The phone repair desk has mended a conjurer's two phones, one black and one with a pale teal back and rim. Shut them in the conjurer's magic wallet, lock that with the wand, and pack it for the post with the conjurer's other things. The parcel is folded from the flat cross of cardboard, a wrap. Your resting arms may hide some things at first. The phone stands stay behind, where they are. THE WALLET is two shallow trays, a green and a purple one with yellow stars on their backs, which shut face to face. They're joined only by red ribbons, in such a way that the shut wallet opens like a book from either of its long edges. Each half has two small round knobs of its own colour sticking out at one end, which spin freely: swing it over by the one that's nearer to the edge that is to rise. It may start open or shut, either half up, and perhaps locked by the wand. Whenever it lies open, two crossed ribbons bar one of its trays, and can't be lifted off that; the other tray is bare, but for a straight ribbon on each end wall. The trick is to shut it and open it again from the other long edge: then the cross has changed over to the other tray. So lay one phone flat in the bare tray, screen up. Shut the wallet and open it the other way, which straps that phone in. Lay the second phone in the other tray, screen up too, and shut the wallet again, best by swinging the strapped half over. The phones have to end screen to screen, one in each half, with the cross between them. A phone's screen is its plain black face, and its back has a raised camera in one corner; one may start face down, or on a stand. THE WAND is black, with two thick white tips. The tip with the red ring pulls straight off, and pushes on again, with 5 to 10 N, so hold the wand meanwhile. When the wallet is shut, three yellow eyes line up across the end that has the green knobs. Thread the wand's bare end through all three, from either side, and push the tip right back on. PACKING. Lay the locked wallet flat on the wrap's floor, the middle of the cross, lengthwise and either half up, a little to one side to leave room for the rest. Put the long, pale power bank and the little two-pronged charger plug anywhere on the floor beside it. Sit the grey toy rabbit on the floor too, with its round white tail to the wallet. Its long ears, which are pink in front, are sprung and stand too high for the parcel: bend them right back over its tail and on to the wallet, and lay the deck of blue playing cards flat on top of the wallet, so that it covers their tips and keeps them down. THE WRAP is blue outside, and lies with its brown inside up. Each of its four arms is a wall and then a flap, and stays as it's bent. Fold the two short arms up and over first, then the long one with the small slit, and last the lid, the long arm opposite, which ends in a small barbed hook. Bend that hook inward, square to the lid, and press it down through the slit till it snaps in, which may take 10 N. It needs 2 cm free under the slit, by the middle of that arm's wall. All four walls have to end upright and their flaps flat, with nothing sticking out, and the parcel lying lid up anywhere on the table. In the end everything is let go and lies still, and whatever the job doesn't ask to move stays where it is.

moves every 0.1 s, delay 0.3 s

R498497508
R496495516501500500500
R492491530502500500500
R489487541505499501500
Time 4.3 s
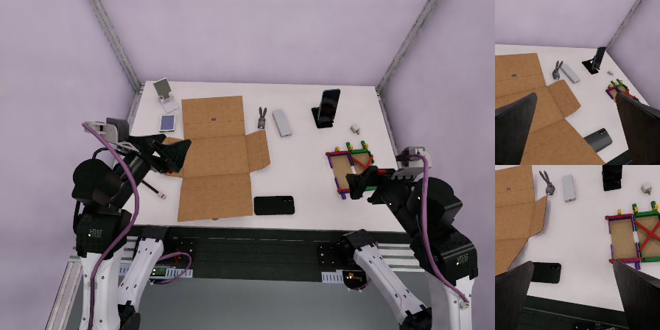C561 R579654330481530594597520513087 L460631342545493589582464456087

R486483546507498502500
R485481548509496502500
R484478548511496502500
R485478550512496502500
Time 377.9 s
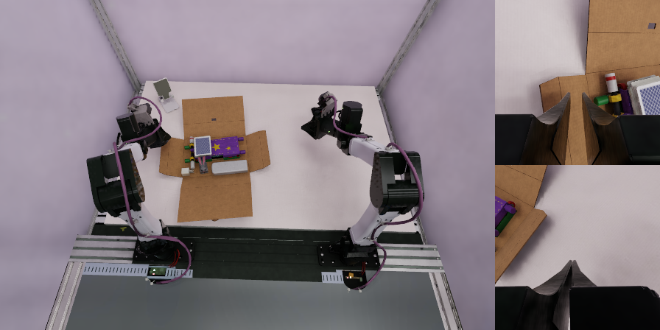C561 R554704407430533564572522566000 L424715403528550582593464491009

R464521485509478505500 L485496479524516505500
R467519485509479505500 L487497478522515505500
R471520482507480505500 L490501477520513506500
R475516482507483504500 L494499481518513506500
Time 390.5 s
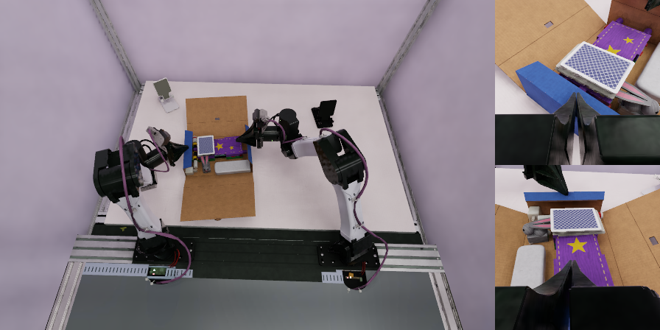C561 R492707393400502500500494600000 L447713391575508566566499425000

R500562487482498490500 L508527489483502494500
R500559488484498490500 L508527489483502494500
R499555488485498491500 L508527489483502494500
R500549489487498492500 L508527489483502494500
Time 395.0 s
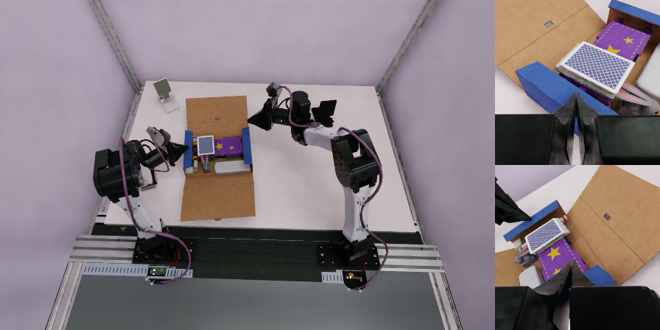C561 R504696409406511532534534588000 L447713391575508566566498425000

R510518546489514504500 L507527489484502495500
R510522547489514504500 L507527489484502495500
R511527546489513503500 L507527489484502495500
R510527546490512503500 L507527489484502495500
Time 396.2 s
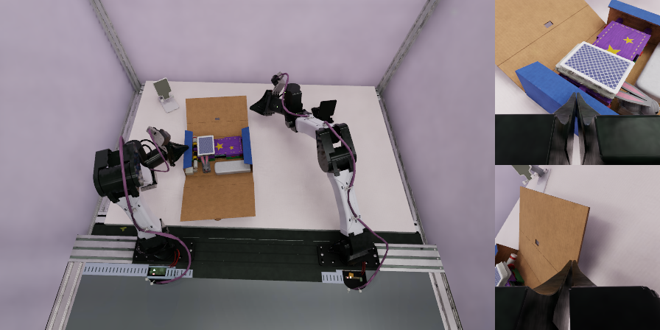C561 R507715442419519556554561558000 L447713391575508566566498425000

R507508515500504501500 L507527489484502495500
R507507515501503501500 L507527489484502495500
R507508515501503501500 L507527489484502495500
R508510514501503501500 L507527489484502495500
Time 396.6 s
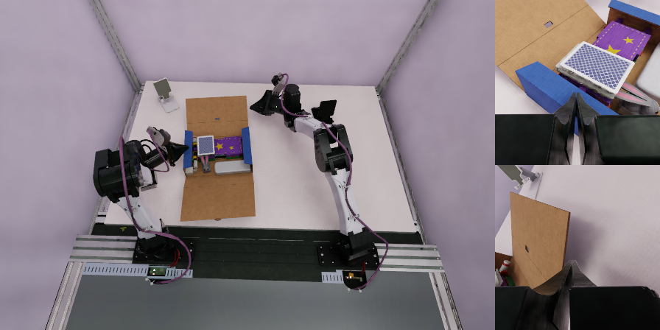C561 R507719446421520557555563555000 L447713391575508566566498425000

R508510511 L507527489484502495500
R508508509 L507527489484502495500
R508505507 L507527489484502495500
R507503507 L507527489484502495500
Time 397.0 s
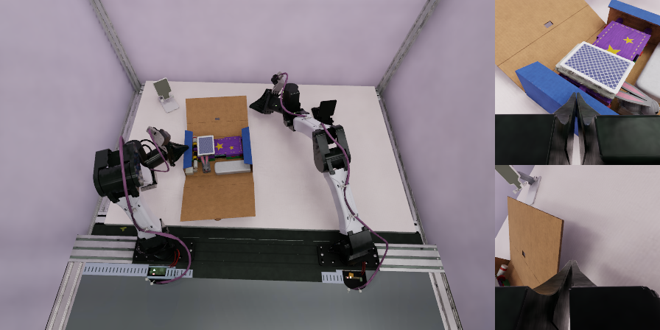C561 R507719448421519558555563554000 L447713391575508566566498425000

R507502507 L507527489484502495500
R507502507 L507527489484502495500
R507502507 L507527489484502495500
R507502507 L507527489484502495500
R507502507 L507527489484502495500
R507502506 L507527489484502495500
R505502505 L507527489484502495500
R502499503 L507527489484502495500
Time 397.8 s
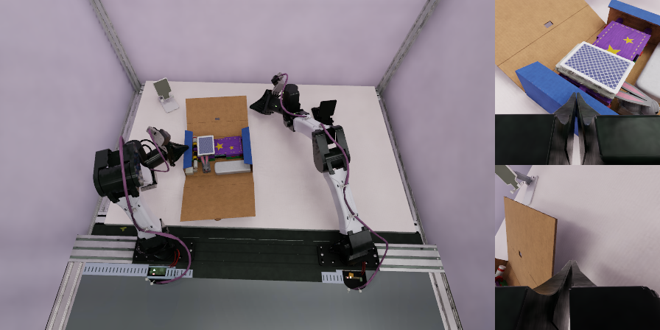C561 R507721449421520558555564553000 L447713391575508566566498425000

R499497501 L507527489484502495500
R498495501 L507527489484502495500
R498495501 L507527489484502495500
R498495501 L507527489484502495500
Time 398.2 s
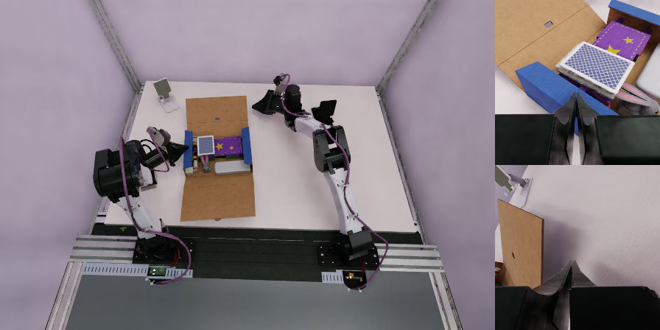C561 R509722450423520560557564552000 L447713391575508566566498425000

R498495501 L507527489484502495500
R498495501 L507527489484502495500
R498496501 L507527489484502495500
R498497500 L507527489484502495500
R498499500 L507527489484502495500
L507527489484502495500
L507527489484502495500
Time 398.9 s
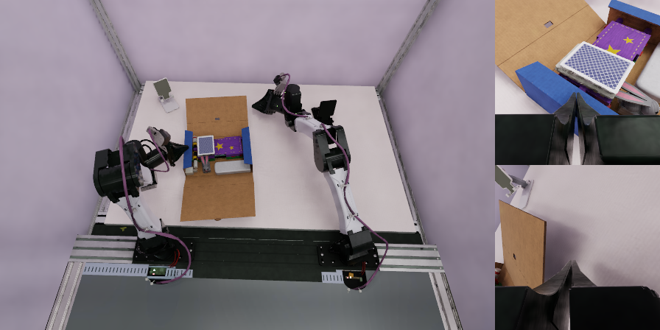C561 R509721450423519560557564552000 L447713391575508566566498425000

L507527489484502495500
L507527489484502495500
R494500501501499500500 L507527489484502495500
R490501503502498501500 L507527489484502495500
R484501509505498502500 L507527489484502495500
R480503512507497502500 L507527489484502495500
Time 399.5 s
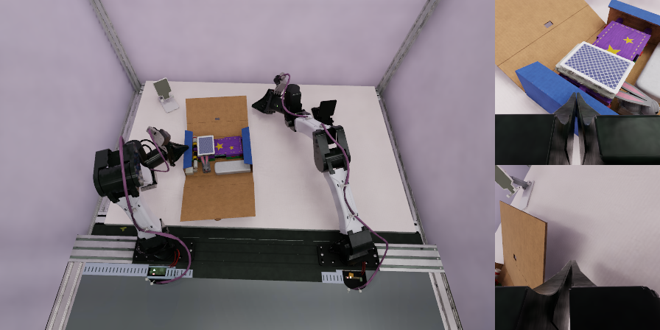C561 R509721451423519560556563553000 L447713391575508566566498425000

R476502509508497503500 L507527489484502495500
R474499504508496503500 L507527489484502495500
R477491497505496502500 L507527489484502495500
R482481494503497502500 L507527489484502495500
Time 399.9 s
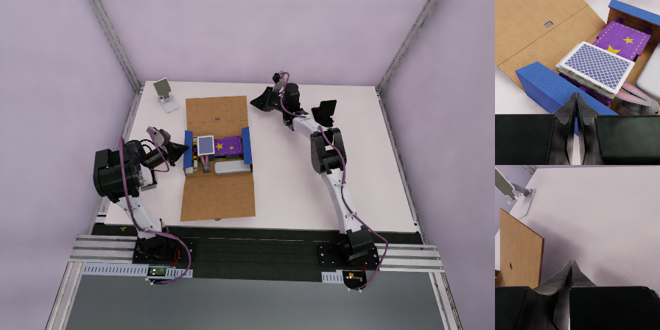C561 R507721455422513561555561557000 L447713391575508566566498425000

R488470490500496503500 L507527489484502495500
R491463487498496505500 L507527489484502495500
R492452483496494507500 L507527489484502495500
R491441478494492509500 L507527489484502495500
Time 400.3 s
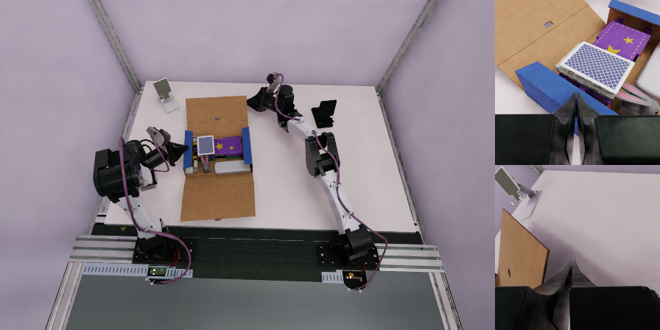C561 R501722456420509559552559562000 L447713391575508566566498425000

R490431473494491510500 L507527489484502495500
R490428470493490510500 L507527489484502495500
R490432464492490509500 L507527489484502495500
R489432460491489509500 L507527489484502495500
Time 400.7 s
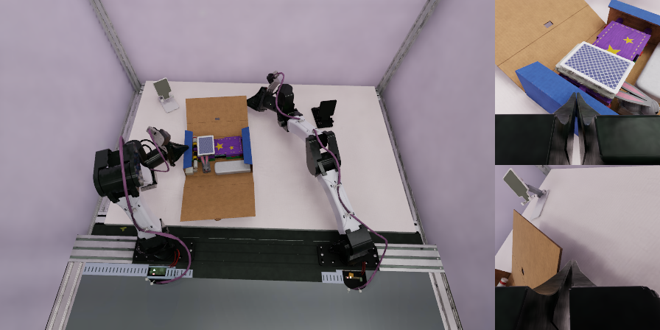C561 R500718453418509557548566558000 L447713391575508566566498425000

R489436454490488508500 L507527489484502495500
R488437450490487508500 L507527489484502495500
R488443447490487507500 L507527489484502495500
R487450447491488506500 L507527489484502495500
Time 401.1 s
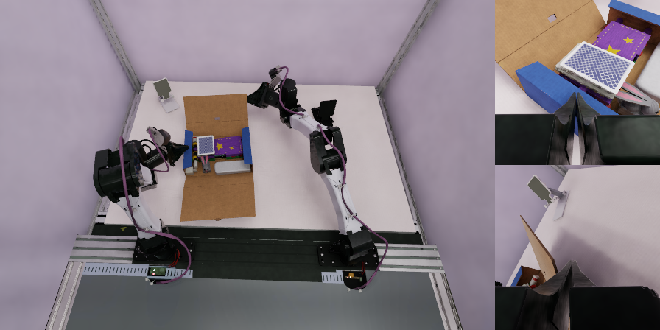C561 R500708448416509554541575552000 L447713391575508566566498425000

R486456452493488505500 L507527489484502495500
R485462455494489505500 L507527489484502495500
R485466458495489504500 L507527489484502495500
R486470459495489504500 L507527489484502495500
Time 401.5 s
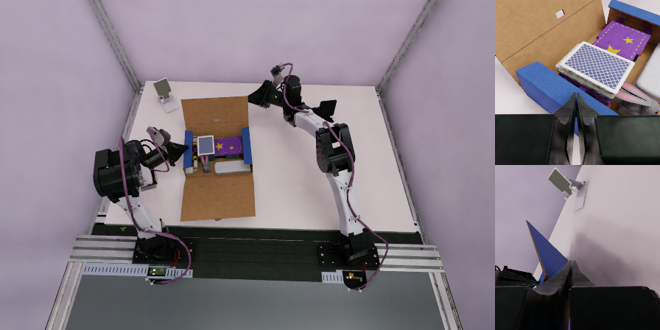C561 R501700439414511549536582545000 L447713391575508566566498425000

R485471461497489503500 L507527489484502495500
R485471462497490503500 L507527489484502495500
R485472465499490503500 L507527489484502495500
R485472465499490503500 L507527489484502495500
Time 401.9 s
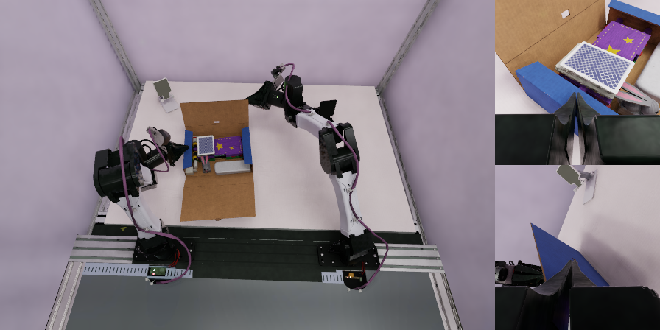C561 R500697434412512547533586540000 L447713391575508566566498425000

R485473465499490503500 L507527489484502495500
R486474464499490503500 L507527489484502495500
R486474466499490502500 L507527489484502495500
R486474469500490502500 L507527489484502495500
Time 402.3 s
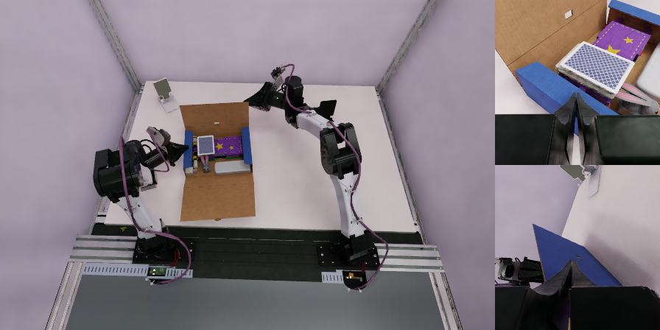C561 R500696431412512545531587538000 L447713391575508566566498425000

R486475472501491502500 L507527489484502495500
R487476473501491502500 L507527489484502495500
R487476473501492502500 L507527489484502495500
R487477473501492502500 L507527489484502495500
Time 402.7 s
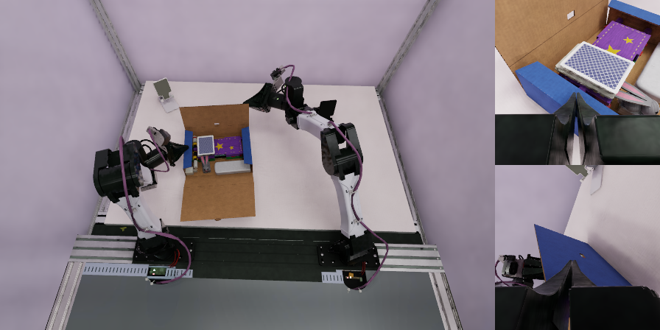C561 R500695429411513544530588536000 L447713391575508566566498425000

R487477474501492502500 L507527489484502495500
R487477474501492502500 L507527489484502495500
R487476474502492502500 L507527489484502495500
R487476474502492502500 L507527489484502495500
R487477474502492502500 L507527489484502495500
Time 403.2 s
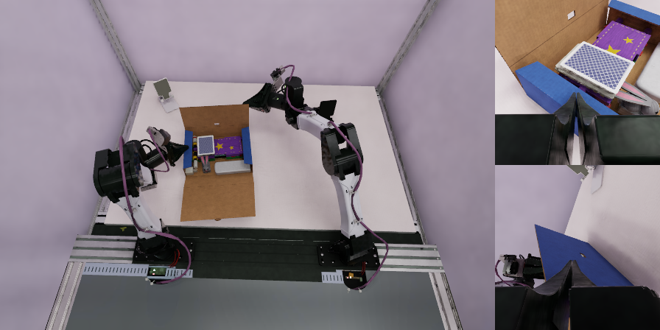C561 R500695429411513544530588536000 L447713391575508566566498425000

R487477474502492502500 L507527489484502495500
R487477474502492502500 L507527489484502495500
R487476474502492502500 L507527489484502495500
R487477474501492502500 L507527489484502495500
R488477477502492502500 L507527489484502495500
R491481483502494501500 L507527489484502495500
R497490491501497500500 L507527489484502495500
R504497498 L507527489484502495500
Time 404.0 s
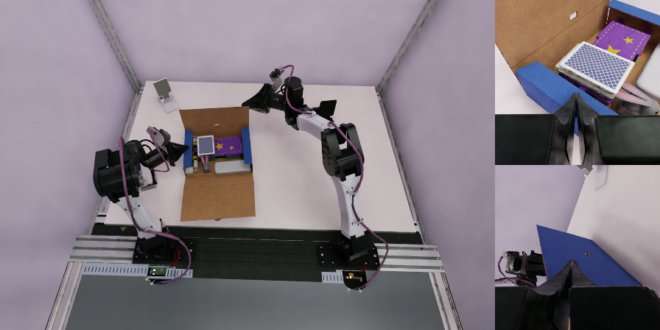C561 R498693426410512541528588537000 L447713391575508566566498425000

R506498502 L507527489484502495500
R506498502 L507527489484502495500
R506498501 L507527489484502495500
R506498502 L507527489484502495500
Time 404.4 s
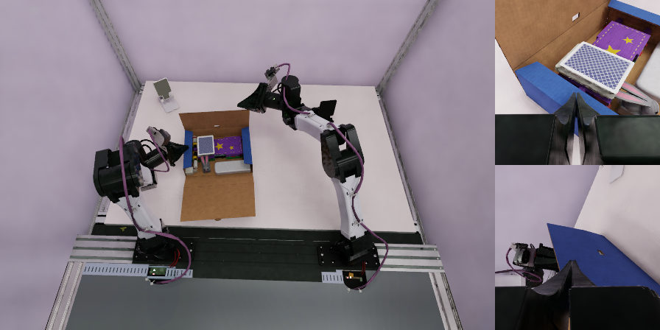C561 R495689422408510537525588540000 L447713391575508566566498425000

R506499502 L507527489484502495500
R506498502 L507527489484502495500
R506498502 L507527489484502495500
R507497507500501500500 L506524491486502495500
R508496512501502500500 L504521492487501496500
R504488507503502500500 L501513494492500497500
R501479503504502500500 L498505497496499499500
R501474492504502499500 L494499494498497499500
R501466481504503498500 L490492492500496500500
R503460474504503497500 L488487491503495501500
R503458462505504495500 L483472495504493502500
R502463457505505494500 L481463498504492502500
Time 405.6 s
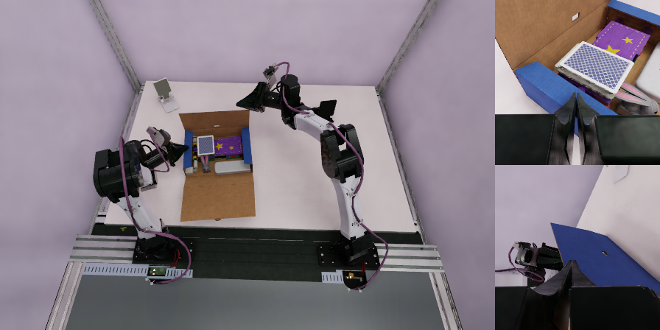C561 R493686420407509535524588542000 L447713390575508566567498425000

R502477459504506492500 L485458506501493501500
R501485465503507492500 L490460512497495500500
R501492472503508491500 L493465520493496498500
R505505487501508492500 L494477518493496498500
